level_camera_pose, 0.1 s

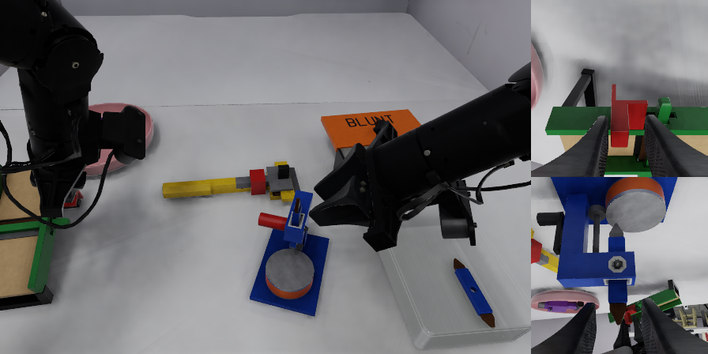R 68 287 274, -69 70 19, -27 0 -96, 31. L -261 326 342, -36 92 16, 18 24 -95, 25. Camera 427, 0 67 74, 100 0 0
R517572319431570519473500404031 L435582336464592516518524405025

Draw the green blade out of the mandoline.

R517572319431570519473500404032 L437577335464592517517525405025
